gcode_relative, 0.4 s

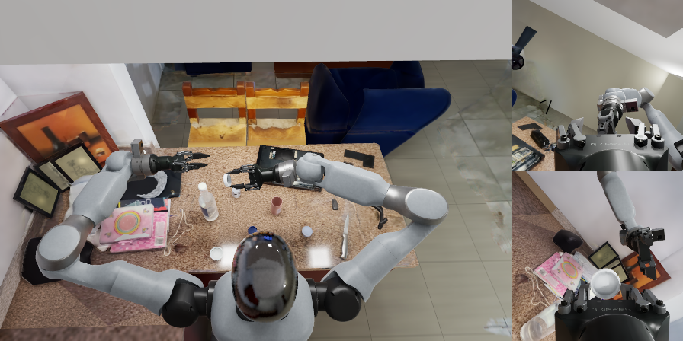R 401 103 371, 5 96 -28, 64 18 75, 46. L 441 178 444, 4 -100 5, -88 -1 47, 68. Camera -150 23 1272, 55 -2 -84, -3 -100 0

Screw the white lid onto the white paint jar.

T1 G91 G1 X32.3 Y18.5 Z66.1 A11.2 B-6.0 C5.2 S1.3
T2 G91 G1 X0.0 Y0.0 Z0.0 A0.0 B0.0 C0.0 S68.8
